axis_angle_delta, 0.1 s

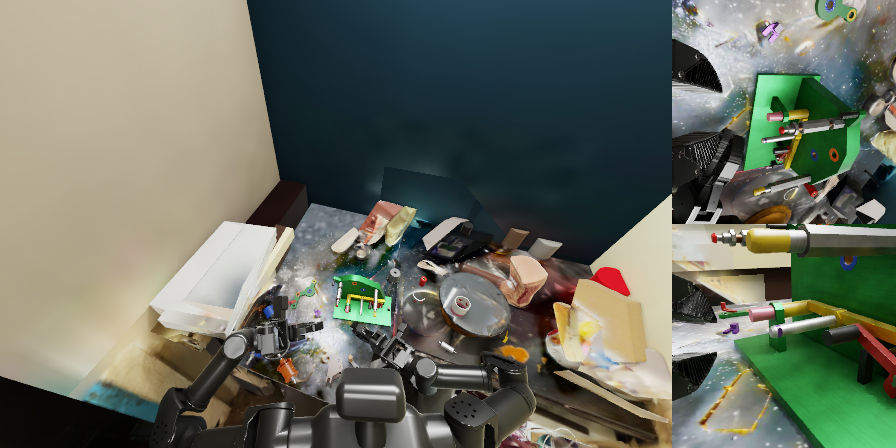R 413 -8 60, 64 69 -35, -24 -26 -94, 26. L 372 149 184, 47 -58 -67, -22 -81 55, 35. Camera -75 76 1192, 70 -1 -71, -2 -100 0

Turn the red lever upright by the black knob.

right position: 0.6 -1.6 -0.3; rotation: 0.56 -0.53 -0.63 3.3; gripper: 2.8
left position: 0.0 0.0 0.0; rotation: -0.15 -0.03 0.99 0.1; gripper: 3.6
